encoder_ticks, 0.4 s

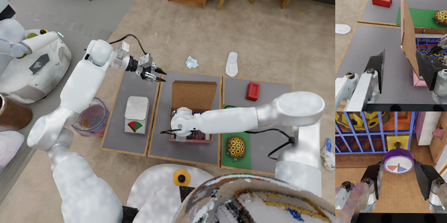R joints 29 77 -85 106 -39 -14 -71, 453 44 347, 50 2 -87, -5 100 0, 38. L joints 1 -38 18 -76 -33 19 76, 554 152 531, 11 -82 -57, -99 -12 -1, 40. Camera 129 67 1183, 36 6 -93, 14 -99 -1
2379,2920,1082,3252,1609,1894,1244,38,2061,1614,2249,1187,1668,2264,2917,40

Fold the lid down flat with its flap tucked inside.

2380,2920,1081,3252,1610,1893,1245,26,2021,1597,2289,1213,1661,2253,2928,40
